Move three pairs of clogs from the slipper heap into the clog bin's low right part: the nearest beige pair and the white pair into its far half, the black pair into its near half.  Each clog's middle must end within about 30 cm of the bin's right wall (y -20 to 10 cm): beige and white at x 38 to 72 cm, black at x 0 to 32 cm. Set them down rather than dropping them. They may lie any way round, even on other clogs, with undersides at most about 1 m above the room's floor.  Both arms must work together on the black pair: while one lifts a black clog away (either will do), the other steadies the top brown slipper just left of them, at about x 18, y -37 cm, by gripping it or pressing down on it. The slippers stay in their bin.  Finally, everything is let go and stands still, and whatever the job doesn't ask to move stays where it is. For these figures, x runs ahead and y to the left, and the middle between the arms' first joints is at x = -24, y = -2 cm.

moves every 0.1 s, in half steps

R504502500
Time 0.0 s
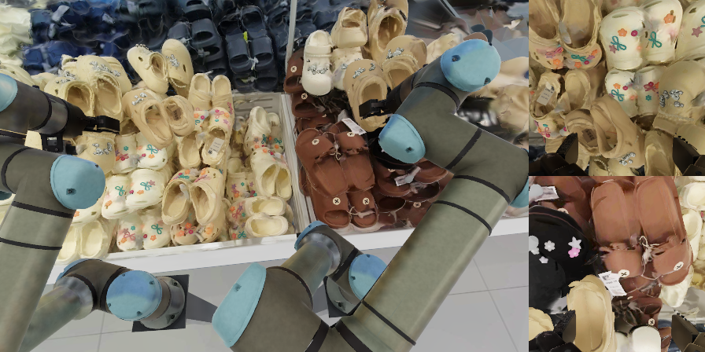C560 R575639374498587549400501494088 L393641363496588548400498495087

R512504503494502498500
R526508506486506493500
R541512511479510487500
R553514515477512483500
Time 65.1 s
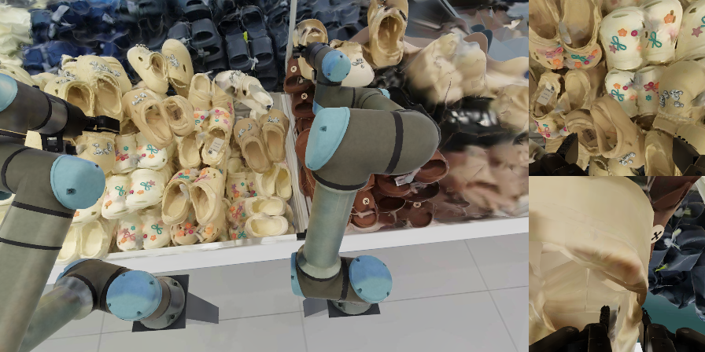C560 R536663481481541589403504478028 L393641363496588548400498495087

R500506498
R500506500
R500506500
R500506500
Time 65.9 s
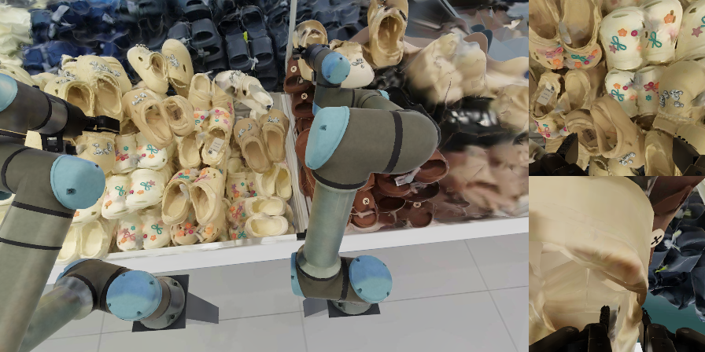C560 R536664481481541589403504478028 L393641363496588548400498495087

R500500500
hold
hold
R500500498
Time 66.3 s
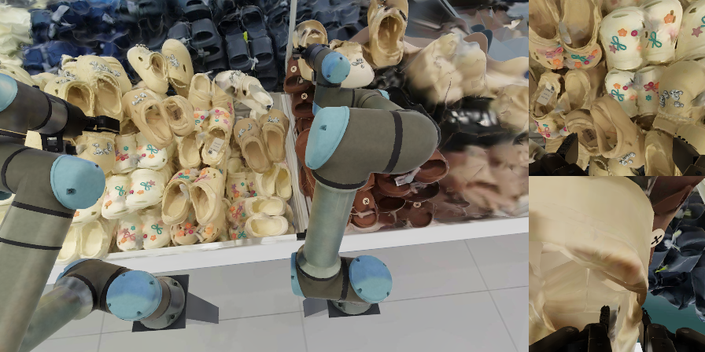C560 R536664481481541589403504478028 L393641363496588548400498495087

hold
R500500498500500500524
R500500498500500500524
R500500498500500500524
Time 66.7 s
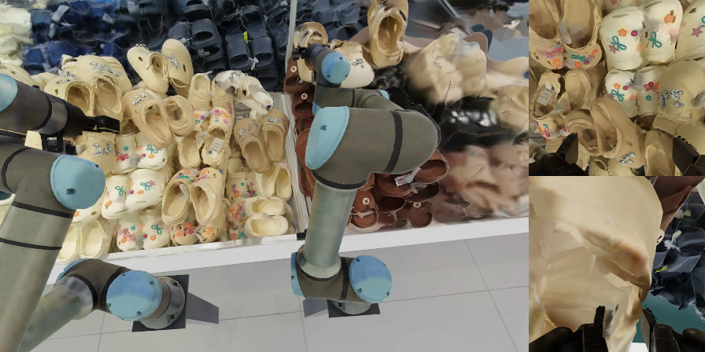C560 R536664481481541589403504478043 L393641363496588548400498495087

R500498498500500500515
hold
hold
hold
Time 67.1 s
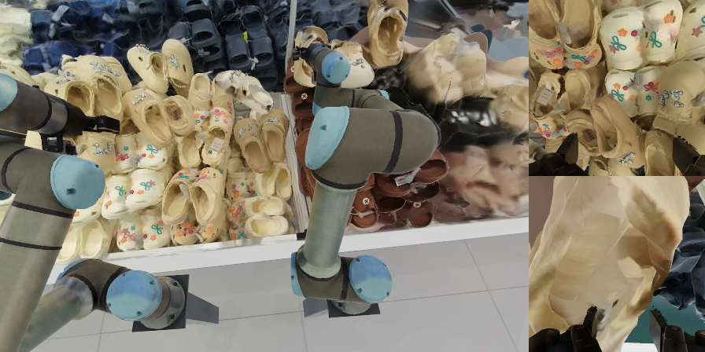C560 R536664481481541589403504478052 L393641363496588548400498495087

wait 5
R505486478
R513474459496502498500
R521448457484506495500
R524436471472508492500
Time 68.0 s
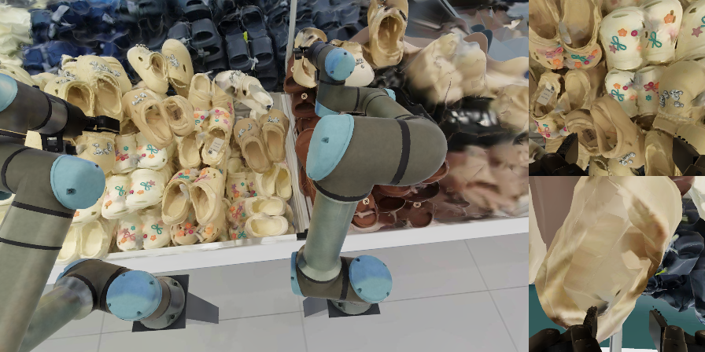C560 R538660475483545588402504479051 L393641363496588548400498495087

R531424486467510490500
R533428490465510490500
R544434499465512488500
R552440505465512488500
